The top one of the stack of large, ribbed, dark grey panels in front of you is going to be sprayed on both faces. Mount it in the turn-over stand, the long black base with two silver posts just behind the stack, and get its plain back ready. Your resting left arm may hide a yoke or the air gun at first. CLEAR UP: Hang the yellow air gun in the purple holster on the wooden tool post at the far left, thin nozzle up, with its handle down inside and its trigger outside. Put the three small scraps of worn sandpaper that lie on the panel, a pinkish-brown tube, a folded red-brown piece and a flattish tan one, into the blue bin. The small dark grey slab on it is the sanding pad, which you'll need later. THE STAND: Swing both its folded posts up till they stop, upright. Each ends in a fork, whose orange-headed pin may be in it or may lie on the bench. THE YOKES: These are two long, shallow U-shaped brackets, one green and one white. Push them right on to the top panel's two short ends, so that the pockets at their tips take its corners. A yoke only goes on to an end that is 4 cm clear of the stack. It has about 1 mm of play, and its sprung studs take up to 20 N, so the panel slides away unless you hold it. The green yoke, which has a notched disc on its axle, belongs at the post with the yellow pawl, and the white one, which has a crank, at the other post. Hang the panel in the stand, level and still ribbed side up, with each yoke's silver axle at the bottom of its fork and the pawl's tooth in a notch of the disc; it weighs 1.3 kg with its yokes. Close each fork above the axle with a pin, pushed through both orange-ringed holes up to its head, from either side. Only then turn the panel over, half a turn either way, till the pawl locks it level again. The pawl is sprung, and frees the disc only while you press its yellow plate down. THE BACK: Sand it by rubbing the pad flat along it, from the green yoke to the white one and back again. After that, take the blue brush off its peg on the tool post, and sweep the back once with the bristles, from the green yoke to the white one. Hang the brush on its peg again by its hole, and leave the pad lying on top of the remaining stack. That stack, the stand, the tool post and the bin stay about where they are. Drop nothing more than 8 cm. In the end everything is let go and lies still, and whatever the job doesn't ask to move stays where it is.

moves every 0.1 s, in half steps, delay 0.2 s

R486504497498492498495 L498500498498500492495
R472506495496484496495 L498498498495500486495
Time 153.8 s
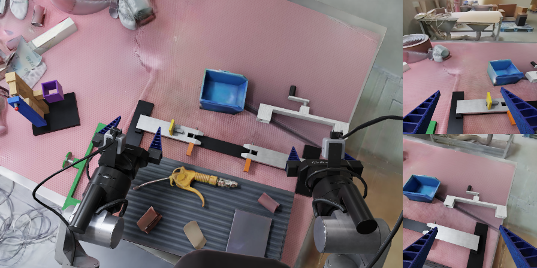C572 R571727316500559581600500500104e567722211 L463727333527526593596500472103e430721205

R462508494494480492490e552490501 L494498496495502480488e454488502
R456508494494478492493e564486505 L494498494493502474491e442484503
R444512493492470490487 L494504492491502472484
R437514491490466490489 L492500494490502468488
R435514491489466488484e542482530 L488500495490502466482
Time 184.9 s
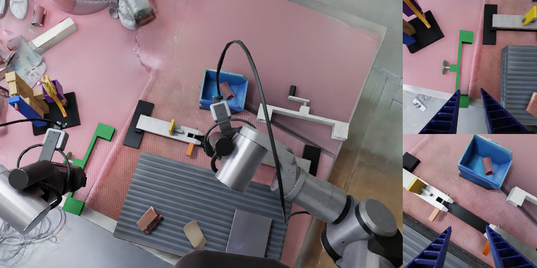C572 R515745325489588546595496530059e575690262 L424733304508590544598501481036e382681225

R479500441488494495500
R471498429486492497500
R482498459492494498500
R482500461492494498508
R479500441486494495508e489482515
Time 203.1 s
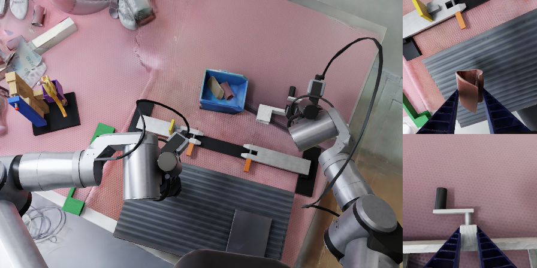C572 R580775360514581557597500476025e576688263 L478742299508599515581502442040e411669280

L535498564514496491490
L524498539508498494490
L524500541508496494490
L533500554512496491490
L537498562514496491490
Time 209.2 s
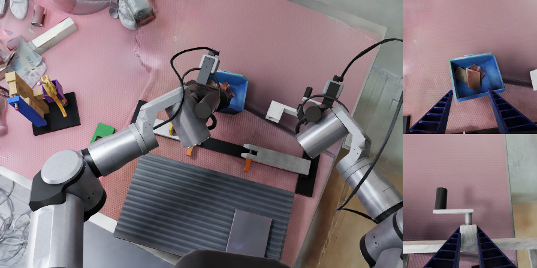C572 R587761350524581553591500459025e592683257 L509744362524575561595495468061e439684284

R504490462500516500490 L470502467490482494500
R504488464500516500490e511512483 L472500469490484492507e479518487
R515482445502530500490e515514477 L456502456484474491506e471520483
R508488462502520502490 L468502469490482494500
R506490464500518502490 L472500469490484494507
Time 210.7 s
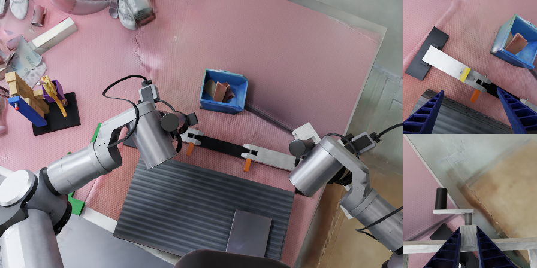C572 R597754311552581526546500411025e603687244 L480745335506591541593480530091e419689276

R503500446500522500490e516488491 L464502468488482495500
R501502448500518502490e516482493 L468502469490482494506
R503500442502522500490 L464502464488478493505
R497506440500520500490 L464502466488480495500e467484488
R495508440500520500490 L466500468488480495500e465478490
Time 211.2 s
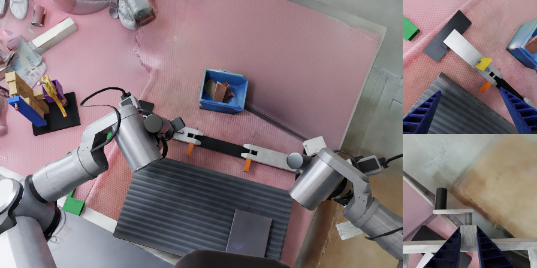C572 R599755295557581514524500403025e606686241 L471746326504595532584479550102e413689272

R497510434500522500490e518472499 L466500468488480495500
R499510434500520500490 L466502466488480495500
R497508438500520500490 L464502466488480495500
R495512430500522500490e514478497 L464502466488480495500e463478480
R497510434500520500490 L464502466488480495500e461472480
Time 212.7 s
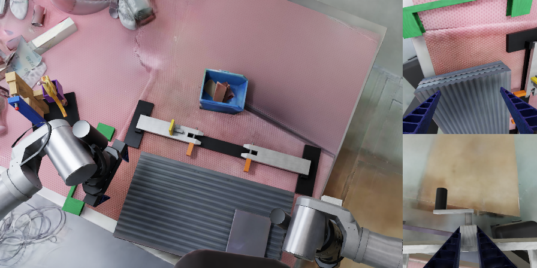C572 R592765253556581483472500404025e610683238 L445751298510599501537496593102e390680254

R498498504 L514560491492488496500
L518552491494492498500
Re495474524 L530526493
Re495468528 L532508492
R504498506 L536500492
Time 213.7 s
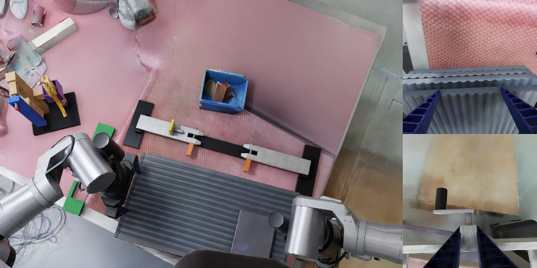C572 R592765254556581484473500404025e608673246 L455764294511599496527501596102e396689255

L535498488
Re493482516 L526500493
Re491478520 L522500493
L522498493
L526498491
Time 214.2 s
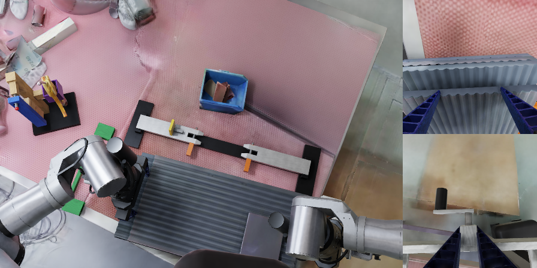C572 R592765254556581484473500404025e608670248 L460764293511599496527500596102e399692256

L526498493
Re493488512 L524500493
Re491486514 L524500491
L522498493
L518498493
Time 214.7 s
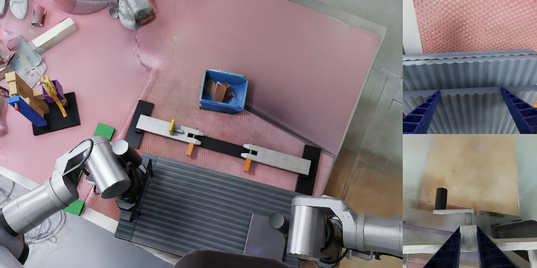C572 R592765254557581484473500404025e607668250 L463765292511599496527500596102e400693257

L514498495
L512498495
L512498495
L512498495
L512498495
L512498495
L512498495
R498500500 L512498495
R496500502 L512498495
R492500506 L512498495
R488500511 L512498495
R487500513 L512498495
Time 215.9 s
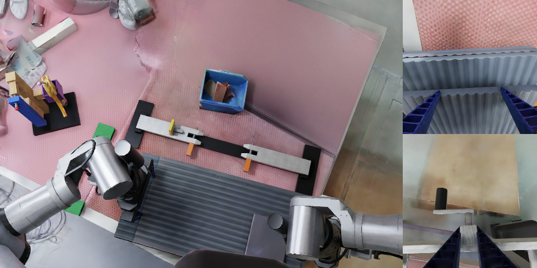C572 R591765254556581484473500404025e606668252 L464764292511599496527500596102e400693257

R488500511 L512498495
R490500508 L512498495
R496500504 L512498495
R496500504e492490510 L512498495
R492498504e491490512 L512498495
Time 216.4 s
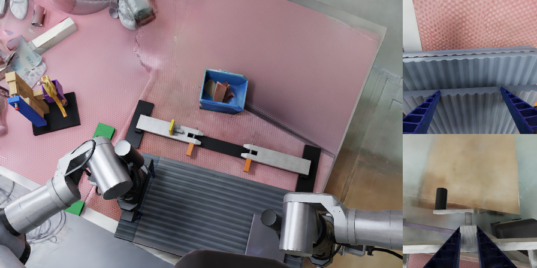C572 R588765256556581484473500404025e603669254 L464764292512599496527500596102e400693257

R490498506 L512498495
R494500504 L512498495
R498500504 L512498495
L512498495
L512498495
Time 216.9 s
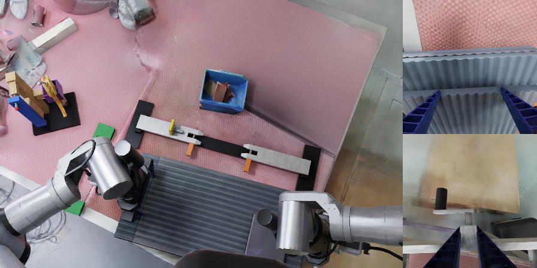C572 R586765257556581484473500404025e601668256 L464764292512599496527500596102e400693257

L512498495
L512498495
L512498495
L512498495
L512498495
R496500500 L512498495
R494500498 L512498495
R472502503502500502490 L512498495
R456502508 L512498495
R462502508500498504490 L512498495
R457504512500498506490 L512498495
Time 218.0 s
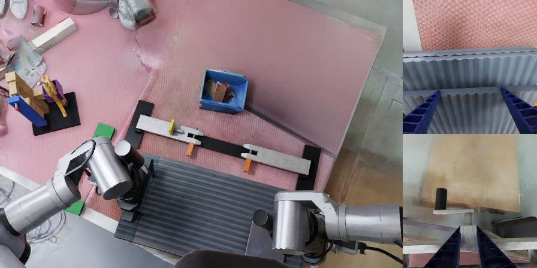C572 R583765257558580484472501404025e599669258 L464764292511599496527500596102e400693257

R464502510e475496521 L512498495
R470502507500498504490e477492519 L512498495
R474504507 L512500495
R470504507502498506490 L512500495
R468504508502498508490 L514498495
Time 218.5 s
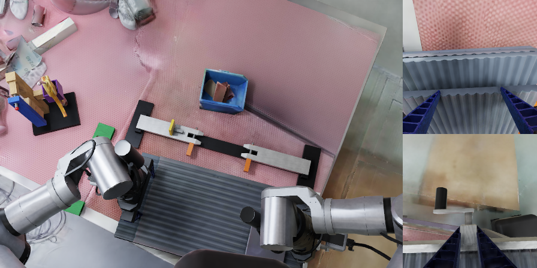C572 R578765259557580484473500404025e594670261 L464764292511599496527500596102e400693257

R466504510502498508490 L514498493
R472504507502498508490 L516498493
R480504505502498506490 L518498493498500494500
R484504505502498506490e496490506 L518498493498500494500
R486504505502500506490e496488506 L518498493500500494500
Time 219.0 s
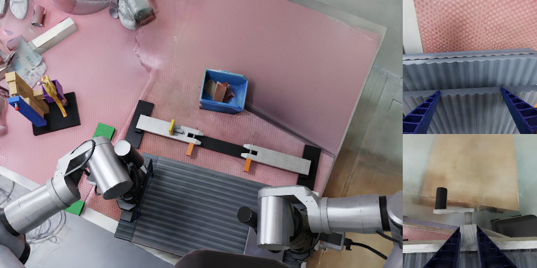C572 R577765259558580484473500404025e593670262 L463765292510599497527500596102e400693257

R486504505502500506490 L518498493500500494500
R484504505 L520498493498500494500
R484504505 L518498493498500494500
R484504505 L518498493498500494500
R484504505 L520498493498500494500
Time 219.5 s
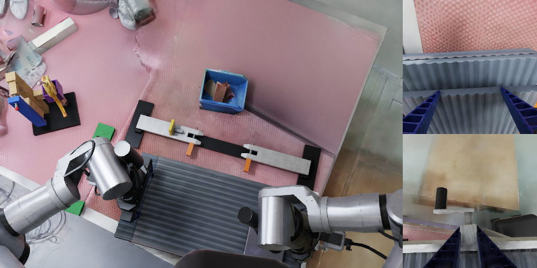C572 R577765259557581484473500404025e593668262 L463765292510599497527500596102e400692257

R484504505 L520498493498500494500
R484504505 L518498493498500494500
R484504505 L518498493498500494500
R486504505 L520498493498500494500
R488504503 L520498493498500494500
R494504502 L514498495498500494500
R500504500 L508498498498500494500
R500502500500498504522 L500472498498500494500
R500502500500498502522 L492448500
R502486498500500502518 L505440518508514500493
R504470498 L517442527514526503493
R500450506500492502500 L527464527514530503486
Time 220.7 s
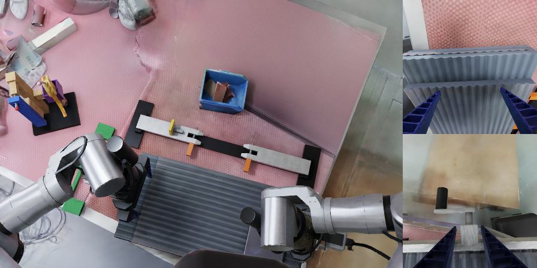C572 R577763259555582485473500404045e595665262 L463755294512599498533498594098e399689259

R495436514500484502500 L525488525512532503489e516480533
R497452512500488502500 L517498515508522502494e509480524
R485478525500478504500 L515498521510522504489
R474492537498466506500 L523500525512532505490
R464496546498462508500 L529500529514534505485
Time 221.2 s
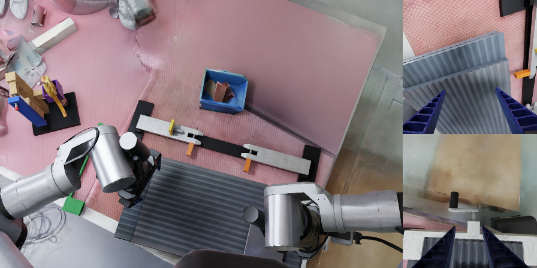C572 R575753264555583494489500401045e595659263 L468752299509599506557490582079e403685266

R464498546500462508500e479482515 L525502529516534505489
R466498548500462506495e481484513 L527502529514534503485
R468498546500462506495 L527500529514534503490
R466500546500464508495 L528500531516534505485
R464498546498464508500 L527502529514534505489
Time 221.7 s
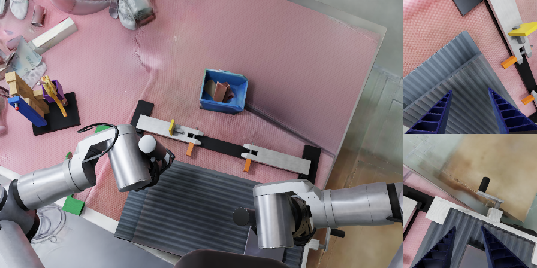C572 R567752276549587511521500402042e591656265 L475752306509598517578483560057e408685271

R466498546500464506500 L529500529514534503485
R466498546500462506500 L528500531514534503490
R466500544498462506495 L527502529514534505491
R466500546500464508495e508506496 L527502529516532505495
R468500546500464508500e510508494 L527500529514534503500
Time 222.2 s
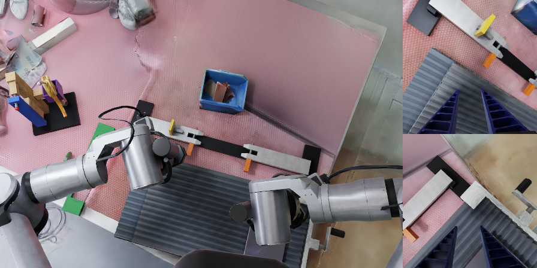C572 R557751288537589526554502416038e590654266 L482752314511596527594481529036e412684274

R468502542498466508500 L527500529514534505500
R468500544500464506500 L526500531516532505500
R468498548500464506500 L527502527514534503500
R470498547500464506500 L525502529514534505500
R470498547500466508500 L528502531514534505500
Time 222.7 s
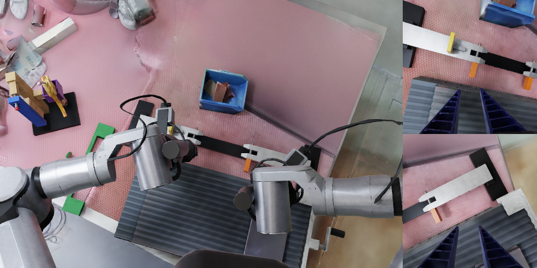C572 R546751302518591536582507443035e591653265 L489752322518591537598484492034e416684277

R470500545500466508500 L523530525512528503500
R474500541500470506500e506510496 L515550517508518504500
R483500527500480504500e504512498 L506548504502512504500
R487518513498490502500 L502522504
R486528507498494502500 L498508502e500512494
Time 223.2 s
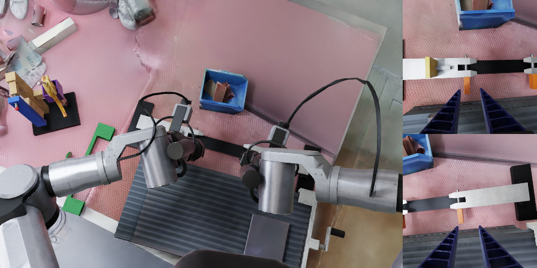C572 R540750312503592540593511466035e591654265 L494758327523589540595488472034e418685277

R486530503
R492526502498496500500
R492522502
R496518500
R496516498500498500500
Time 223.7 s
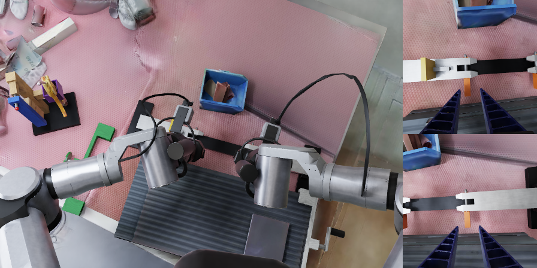C572 R536756315501592539594512469035e589657267 L494759327523589540595488471034e419687277

R496516498
R496516498498498500500
R496514498
R498514496498498500500
R500510494
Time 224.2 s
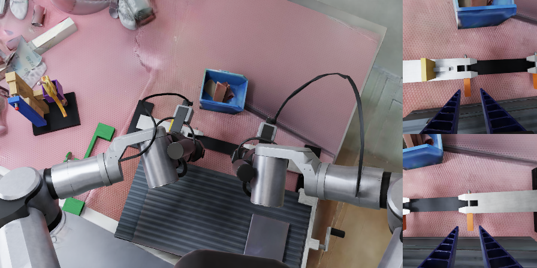C572 R535758316500592540595512471035e587659267 L494759327523589540595488471034e419687277

R502506496
R502506496
R502506496
R500506494
R500506494
R502504494
R502504494
R502504494
R502504496
R502504496
R502504496
R502504494
R502504494
R502504496
R502504496
R502504496
R502504496
R502504496
R502504496
R502504496
hold
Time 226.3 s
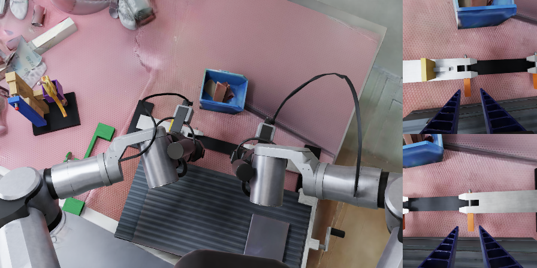C572 R535759315500592539595512471035e587659267 L494759327523589540595488471034e419687277

hold
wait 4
R500508500 L500508500
R498516500 L500516498
R496528500 L498530496
R494534500500498500500 L498536494
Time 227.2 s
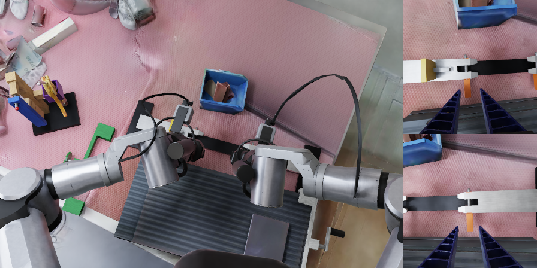C572 R535761315500592539595512471035e587661267 L494760327523589540595488471034e419688276

R496532498 L496534494
R498526498 L498526496
R498520500 L500522498
R498516500 L500518498
R498514500 L500514498
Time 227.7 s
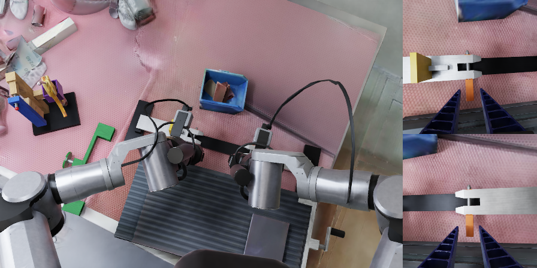C572 R534768315500592539595512472035e585665268 L494768327523589540595488472034e420691275

R500512500 L500514498
R500512500 L500514498
R498512500 L500514498
R498512500 L500512498
R498506500500500500465 L500508498500500500466
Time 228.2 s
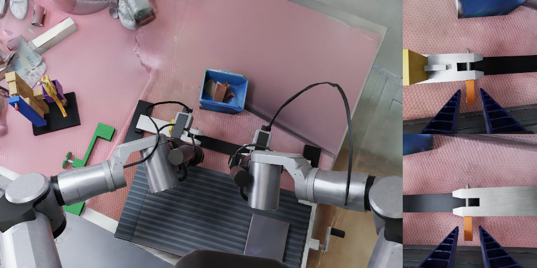C572 R534771315500592539595512472035e585667268 L494771327523589540595488472034e420692274

R498502500500500500465e502510496 L500504498500498500466
R498500500500500500480e502510496 L502502498500500498481
R498500500500500500488 L500502498500500500488
R498500500500500500488 L500500498500500500488
R498500500500498500488 L500500498500500500488
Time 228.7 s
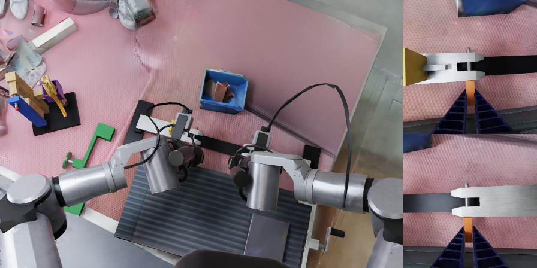C572 R534772315500592539595512472013e585669267 L494772327523588541595488472013e421693274

hold
hold
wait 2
R500490500 L498490498
R502480500 L498480500
R506454502 L494456504
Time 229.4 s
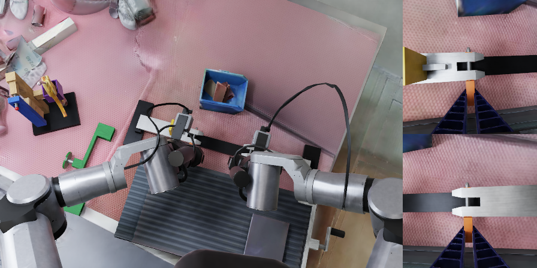C572 R534771314499592539595512473013e586667267 L493771326523589540595488472013e420691274

R512432501 L490432508
R522424501 L481422515
R528424499 L475422517
R538426496e545462474 L465424520
R544428494e547466470 L459426520
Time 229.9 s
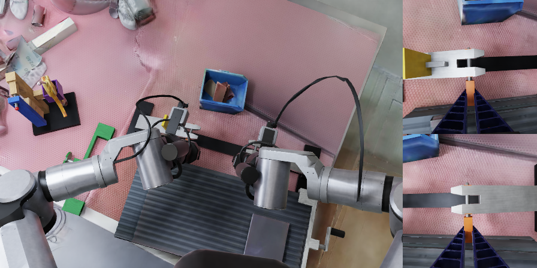C572 R537757313499592539595513473013e592659264 L490757327523589539595487472012e415685275

R550436492 L451432522e463468490
R556440491 L445438525e463470486
R562446489 L439446525
R565452487 L435452525
R567460485 L433462525
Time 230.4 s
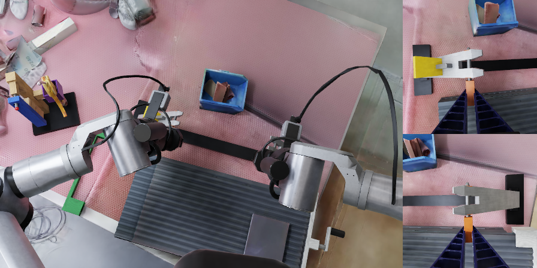C572 R550741310499592539596513474013e603649256 L478741331524589540595488471012e405676273

R569468483 L431468523
R548480490e528494463 L451480518
R536490492e519500473 L463490514
R532492490 L467494512
R539492488 L459492514
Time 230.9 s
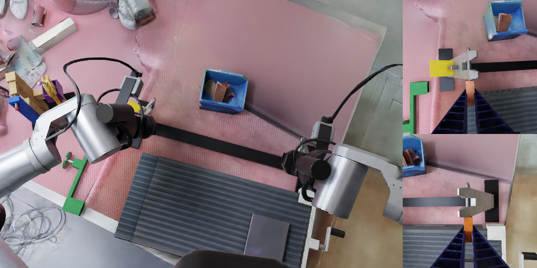C572 R562734306499592539596513474013e612644244 L465734335524588540595488471012e398668269

R539494488 L459494514
R536496490 L461498512
R530498491 L467500512
R526500493 L470500509
R518500495 L480502505
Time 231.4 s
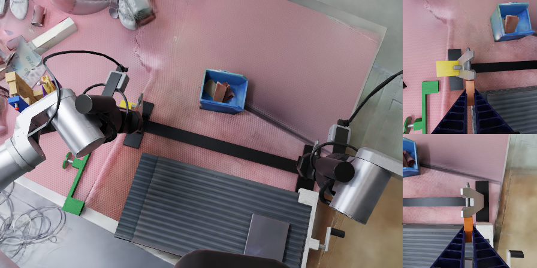C572 R571732304499592540596513473013e616642238 L457732338524588541595488471012e394666266

R516502495 L484502503
R516502495 L484502503
R518502495 L482502505
R518502495 L484502505e498508494
R518502495 L484502503e498508494
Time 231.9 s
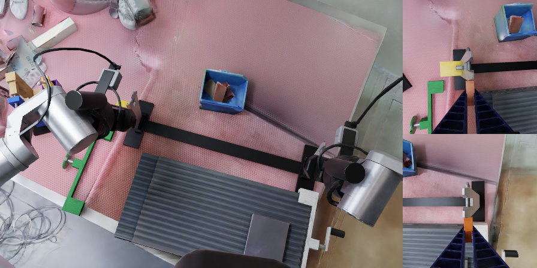C572 R574732303499592540596513474013e617641235 L453732339523588541595488471012e393665265

R516502495 L484502503
R514502495 L488502503
R510502498 L492502502
R506502498 L494502500
R506502498 L496502500
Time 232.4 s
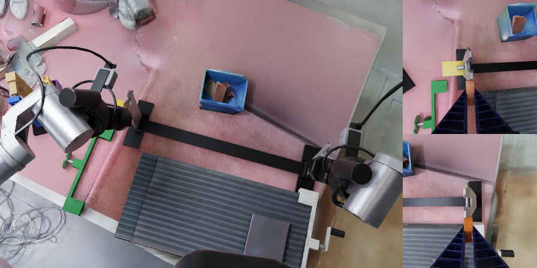C572 R576732303499592540596513473013e618641233 L452732339523588541595488471012e393666264

R506500498 L496502500
R506500498 L496502500
R504502498 L496502500
R504502498 L496502500
R504502498 L496502500
R504502498 L496502500
R504502498
R504502498
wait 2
R502500498 L498502498
R500500496 L498500496
R498500492 L498500492
R496498490 L498500490
R496498490 L500500490
R496498490 L498500490
